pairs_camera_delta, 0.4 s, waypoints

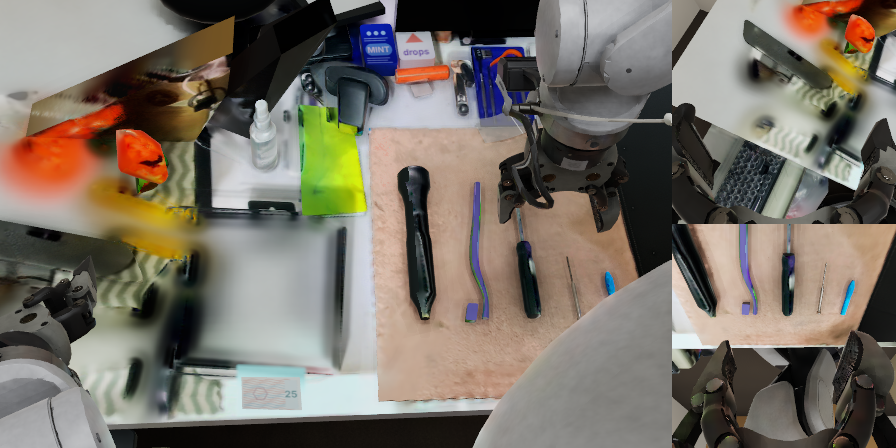R 209 -10 821, 2 53 85, 100 -4 0, 87. L -265 59 680, -37 -35 86, 89 -38 23, 121. Camera 842, 0 -50 -87

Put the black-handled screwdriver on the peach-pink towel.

R: position x=-21 y=-55 z=+0 rotation rx=+0.9 ry=-0.5 rz=+1.0 grip=+34
